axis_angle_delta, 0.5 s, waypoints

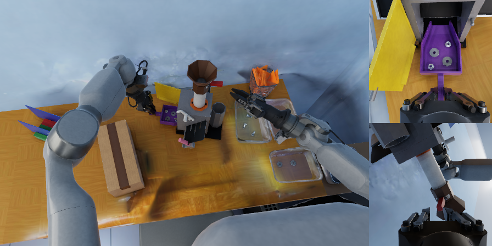R 542 -190 283, 56 80 21, -79 44 43, 29. L 632 96 40, -9 -33 -94, -96 28 0, 12. Camera 103 34 990, 44 -6 -90, -13 -99 0

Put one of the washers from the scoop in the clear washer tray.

right position: -2.9 -2.0 -1.7; rotation: 0.06 0.94 -0.34 31.4; gripper: 3.0
left position: 1.0 3.8 6.1; rotation: 0.45 0.33 0.83 0.4; gripper: 0.0
